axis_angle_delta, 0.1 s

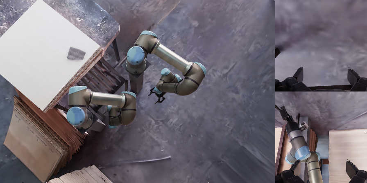R -240 -229 -417, 14 91 -39, -99 15 -1, 88. L 23 -3 -734, 44 0 -90, 2 100 1, 88. Camera -397 125 1797, 13 -14 -98, -73 -68 0

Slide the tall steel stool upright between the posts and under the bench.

right position: 0.0 0.0 0.0
left position: 1.4 0.1 0.0; rotation: 0.20 -0.90 0.39 0.3
